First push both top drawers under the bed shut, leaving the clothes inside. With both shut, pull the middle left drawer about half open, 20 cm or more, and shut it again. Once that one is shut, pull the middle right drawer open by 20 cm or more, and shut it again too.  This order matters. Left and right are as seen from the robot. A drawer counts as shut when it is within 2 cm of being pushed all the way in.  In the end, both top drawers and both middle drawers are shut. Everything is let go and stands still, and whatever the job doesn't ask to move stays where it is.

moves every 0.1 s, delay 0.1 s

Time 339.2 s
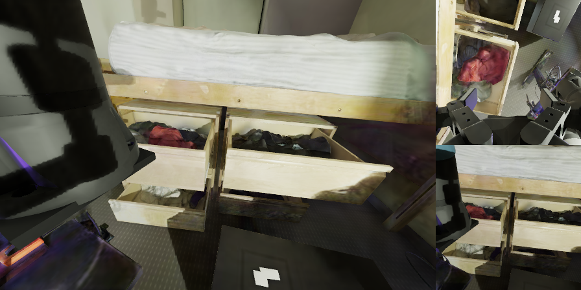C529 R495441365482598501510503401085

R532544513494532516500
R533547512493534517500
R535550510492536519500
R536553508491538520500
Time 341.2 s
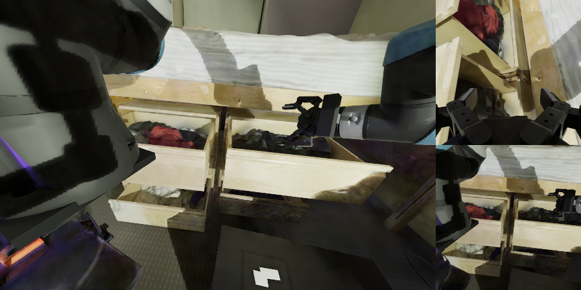C529 R554537357447529580517412544085

R509547478494527538500
R507544480495526538500
R504541481497524536500
R503538482499522535500
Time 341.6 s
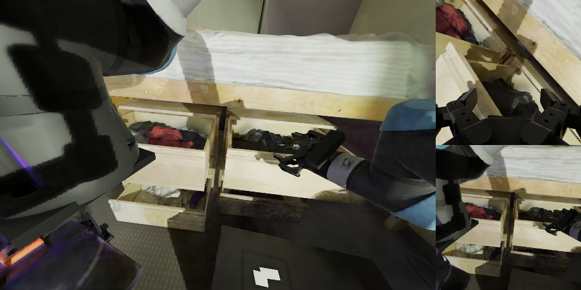C529 R558554349467515593568435535085

R501535483500519532500
R500532485501518530500
R499528487501516527500
R498525488502514525500
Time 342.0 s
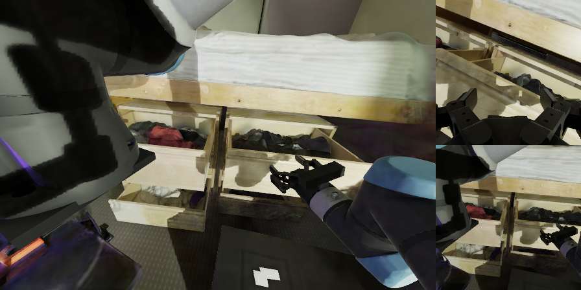C529 R559566343486506599593468515085

R498521490503512522500
R497518492503510518500
R497514494502508515500
R497510496502506511500
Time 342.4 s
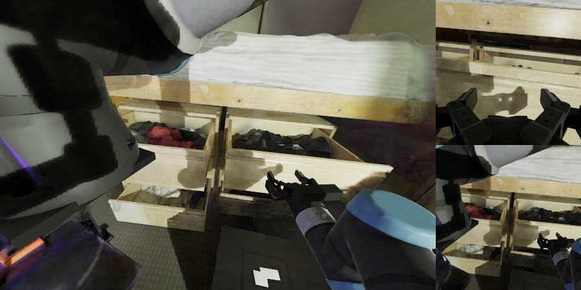C529 R559573339500501600600492500085

R498506498501504507500
R498503500501502503500
R498501500
R498500501
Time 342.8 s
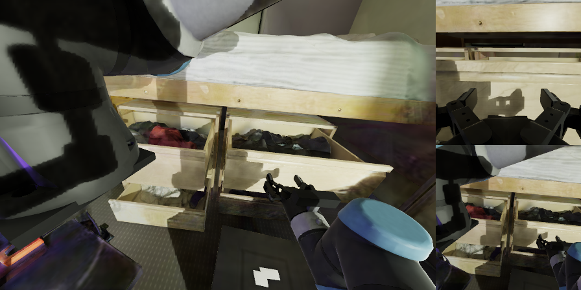C529 R559575338504500600600499496085

R498500500
R498500501
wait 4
R500503505
R501507510
R502510514500501500500
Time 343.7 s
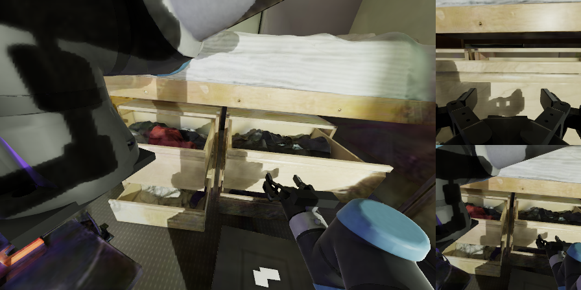C529 R558576339504500600600500496085

R502510514
R502509514
R503509514500501500500
R503508511
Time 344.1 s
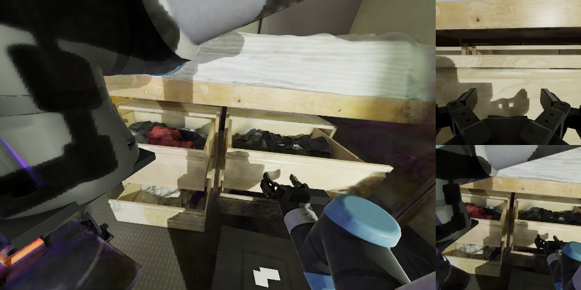C529 R559579344506500600600501494085

R503508511500502500500
R502508512
R503509514500502499500
R503510514
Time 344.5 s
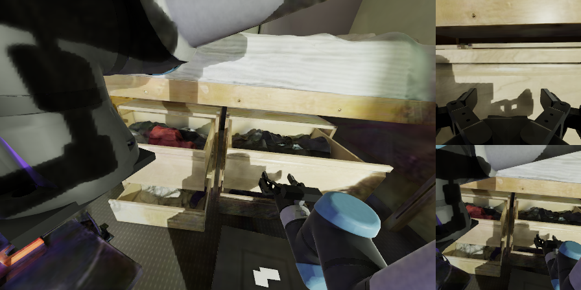C529 R559582348508500600600501492085

R503510514
R502510514499501500500
R502507511
R502505509
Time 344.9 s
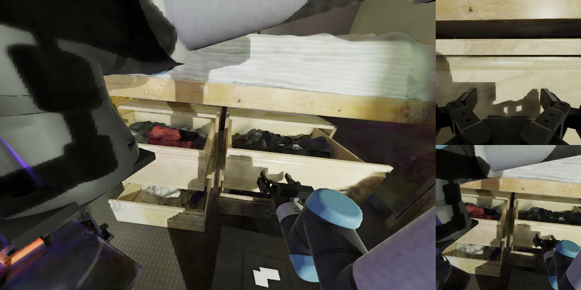C529 R560586353509500600600500491085

R502504507
R501503507
R501502506
R501501506
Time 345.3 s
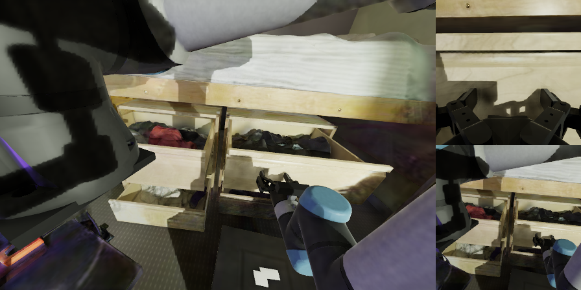C529 R561587356509500600600501491085

R501501506
R501501506
R501501506
R502502507
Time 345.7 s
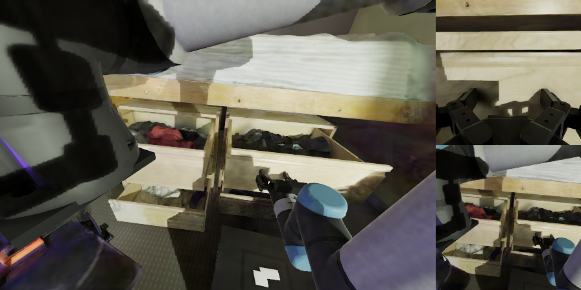C529 R561587358509500600600501491085

R502502508
R502502510
R501502511
R501502513
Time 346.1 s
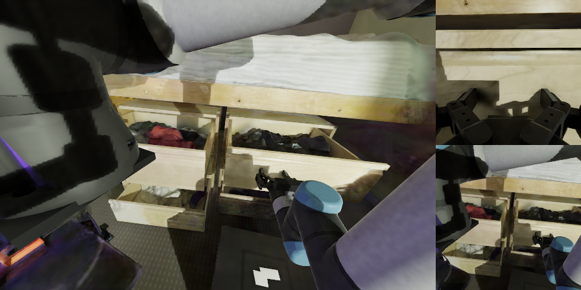C529 R561588361509500600600501491085

R502502514
R502503515
R502503516
R502503517
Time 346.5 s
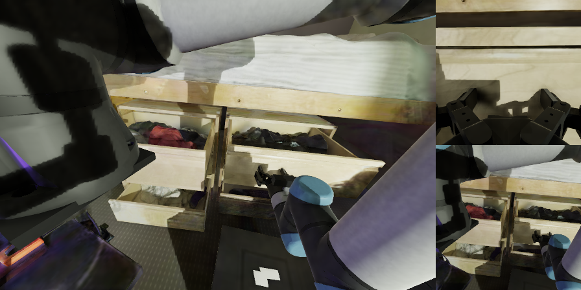C529 R562588365509500600600501491085

R502503517
R502503517
R502503517
R502503517
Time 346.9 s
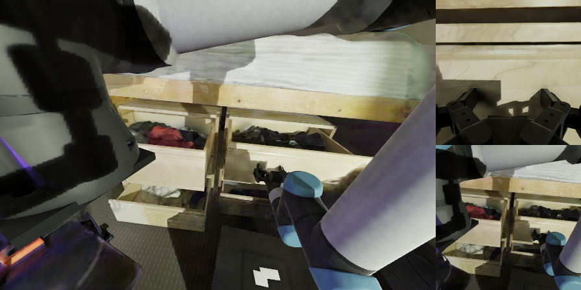C529 R562589371509500600600501491085

R502502512
R501502512
R502502513
R503502517
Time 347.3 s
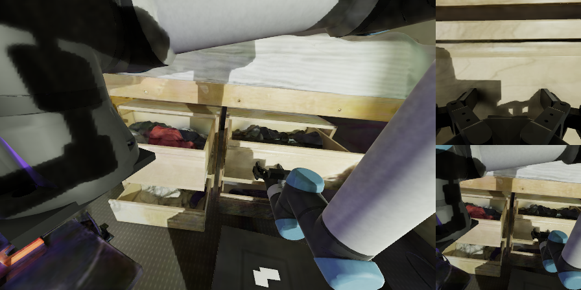C529 R562590376509500600600501491085

R502503517
R502503517
R502503517
R502503517
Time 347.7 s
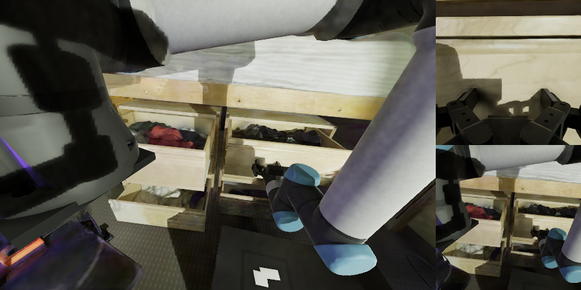C529 R563591382509500600600501491085

R501502512
R501502512
R502502513
R502503517
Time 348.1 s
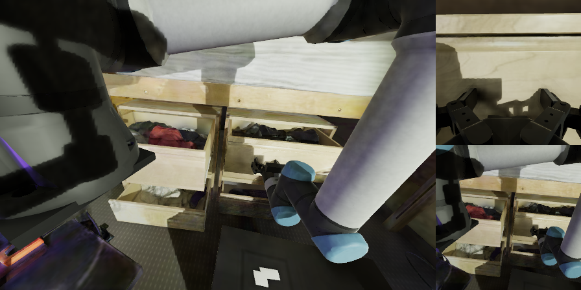C529 R563592386509500600600500491085

R502503517
R502502517
R502502517
R502503517
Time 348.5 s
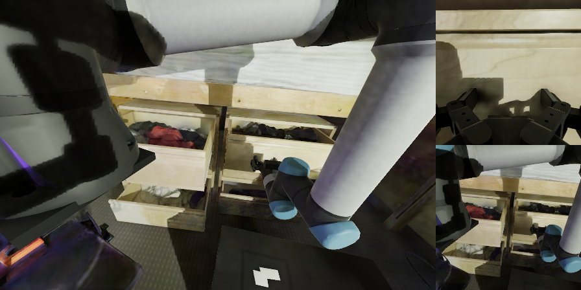C529 R564593392509500600600500491085

R501502512
R501502512
R501502513
R502503517
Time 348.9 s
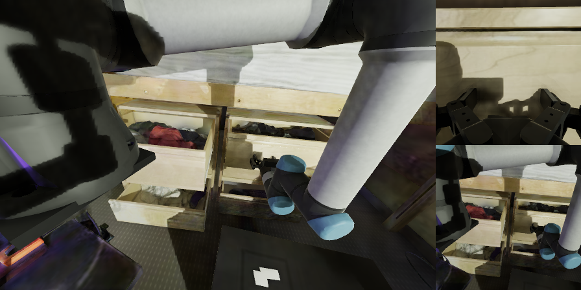C529 R564594397509501600600500491085

R502503518
R502503518
R502502518
R501503517
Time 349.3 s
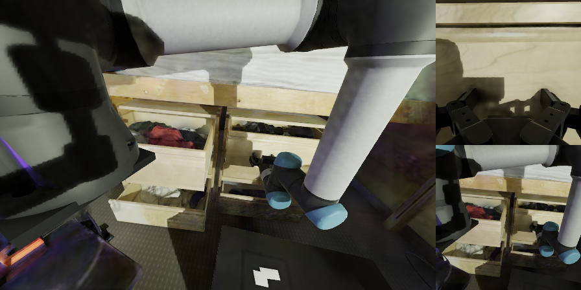C529 R565595403509501600600500491085

R501502512
R501503511499500500500
R502503513498500500500
R502505517497500500500
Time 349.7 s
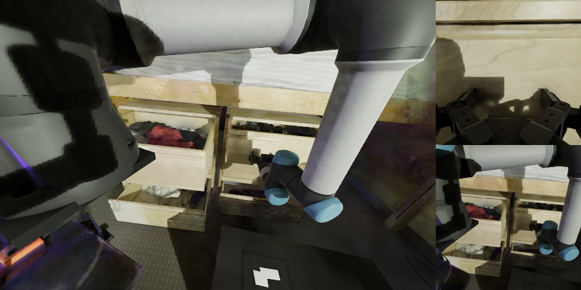C529 R565596407509501600600501491085

R502505517496500500500
R501506517496500500500
R501505517496500500500
R502504515
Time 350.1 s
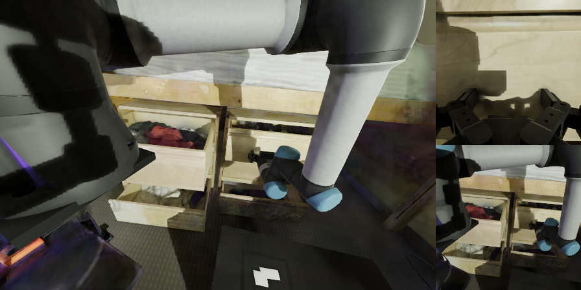C529 R566598413510506599600501490085

R502504514497500500500
R502504515497500500500
R502504517496500500500
R502504517496500499500
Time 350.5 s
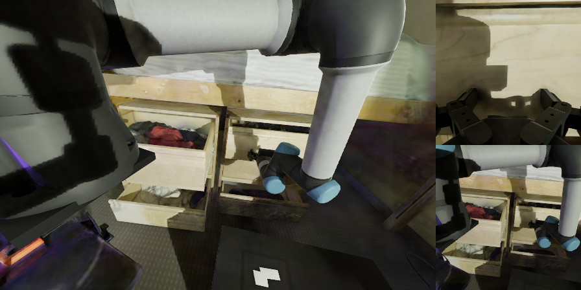C529 R566600418510510599600501490085

R502505517496500499500
R501505517496500500500
R501505515
R501505514497500500500
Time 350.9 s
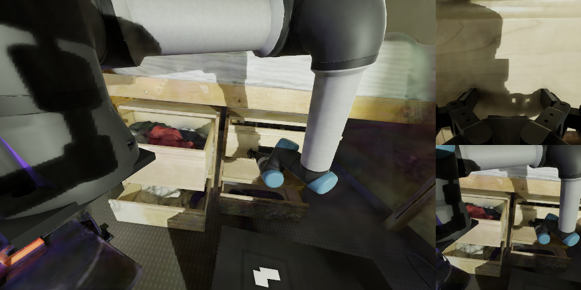C529 R567601423510515598599500490085

R501505515497500500500
R501505517496500500500
R501505517496500500500
R502505517496500500500
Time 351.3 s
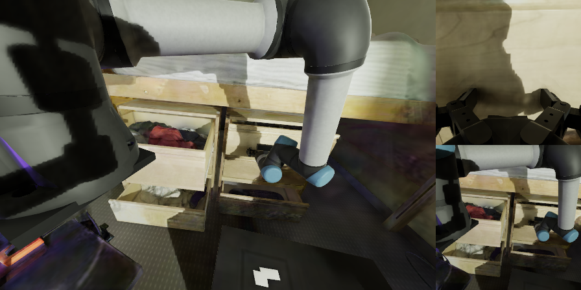C529 R567603429510519598599501490085

R502505517496500500500
R501505515
R501505514497499500500
R501504514497499500500
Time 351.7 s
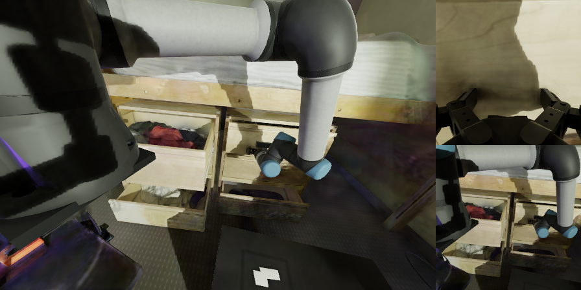C529 R568605434510523597599501490085

R502504515497500500500
R501504514497500499500
R501504513
R501503511497500500500
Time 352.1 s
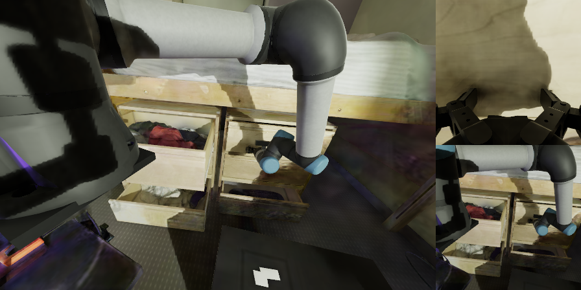C529 R569607439510527596600500490085

R500503510
R500503509
R500502509499499500500
R501502508498499500500
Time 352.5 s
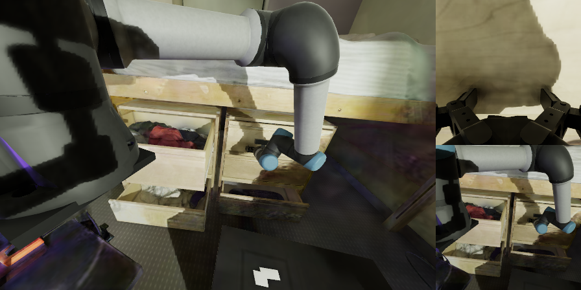C529 R569608442510529595599500490085

R501501507
R501502506
R500501505499500500500
R500501505
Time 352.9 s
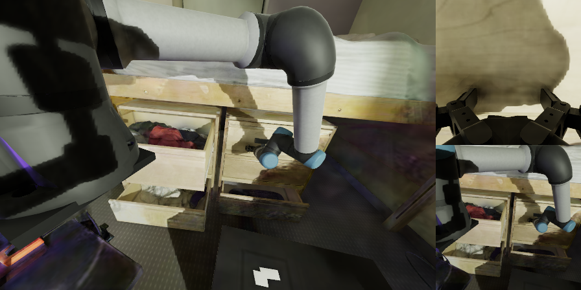C529 R569608444509531595600501490085

R500501505
R501500505
R501500505499500499500
R500500504
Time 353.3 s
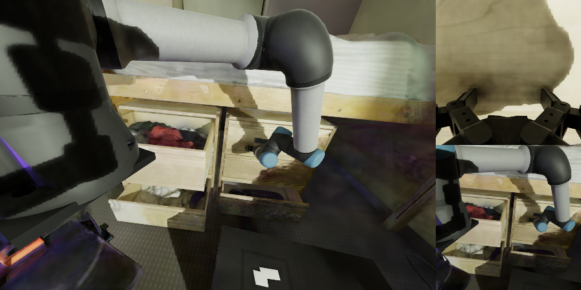C529 R569609445509532594600501490085

R500501505
R500500504
R501500504
R501500504499500500500
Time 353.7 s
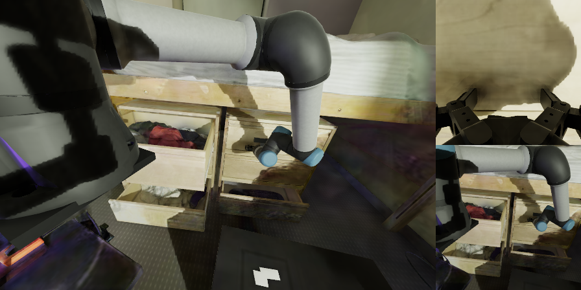C529 R569609446509532594600500490085

R501500504
R500501504
R500501504
R500500503
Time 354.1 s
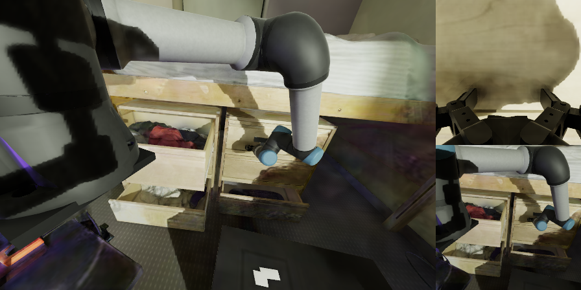C529 R569609447509533594600500490085

R500500503
R500500504499500500500
R501500505
R500499504
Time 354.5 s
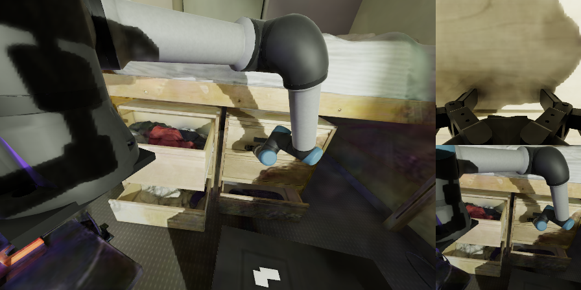C529 R569610447509534594599500490085

R500499503
R500498502
R501498502
R501498502
R501497502
R501497502
R501498502
R501497502
R501497502
R501497502
R501497502
R501497502
R502498500
R503499494499500498500
R504502484497501497500
R505504472494502496500
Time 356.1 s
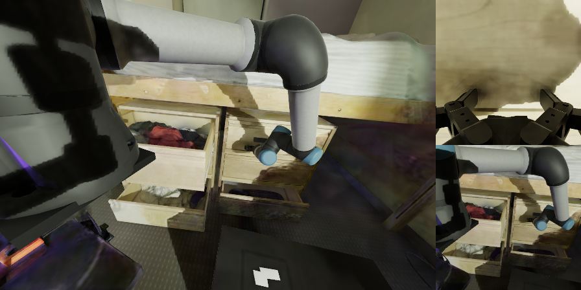C529 R569611446510535593599500490085

R507506462492503495500
R507506452491503494500
R504506444489503493500
R500506436487503493500
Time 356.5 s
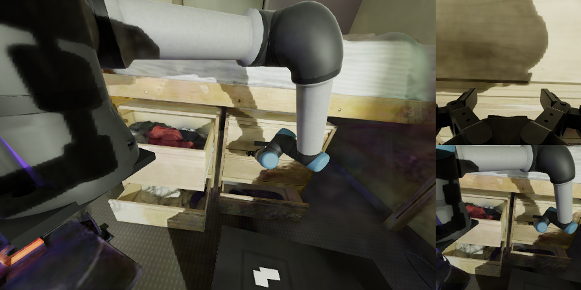C529 R570614432515544589599493487085

R496505431486502493500
R490504425485501494500
R483500422484500494500
R474498420482498495500
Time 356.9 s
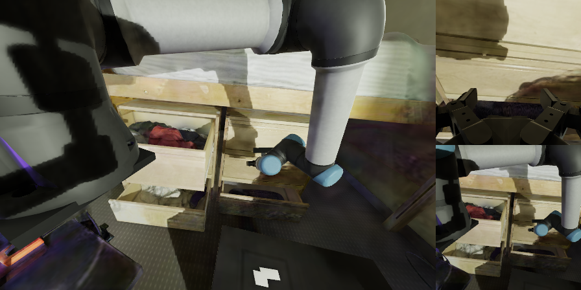C529 R567616407520558579598483488085

R467494420482497496500
R459490421482495497500
R451485424483493499500
R445480428484491500500
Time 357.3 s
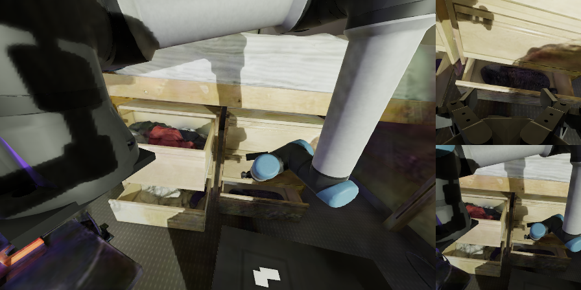C529 R553615379519573565597477497085

R439476433485490502500
R434471438486489503500
R431467446488488504500
R429463453490487505500
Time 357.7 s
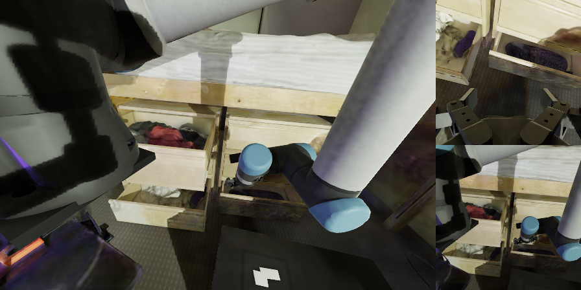C529 R530606355509585553597481514085

R429460461492487505500
R431458467493487506500
R434458474495488506500
R439458480497488506500
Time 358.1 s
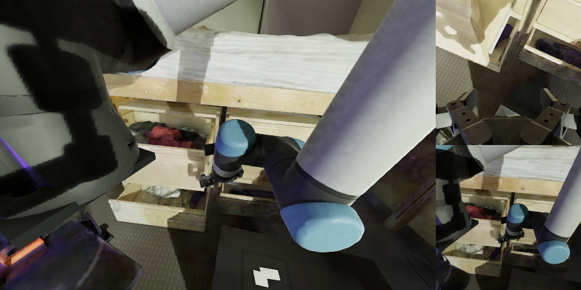C529 R504592342495590544594490531085

R444459485499489506500
R451462489500490506500
R458467493500492505500
R467472495501493504500
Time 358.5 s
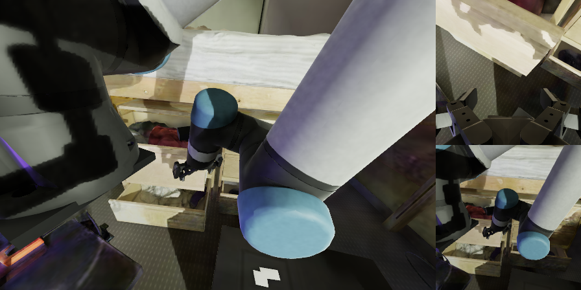C529 R484578337482589541590498544085

R476479497501495503500
R486487498501497502500
R494494500
R499497500
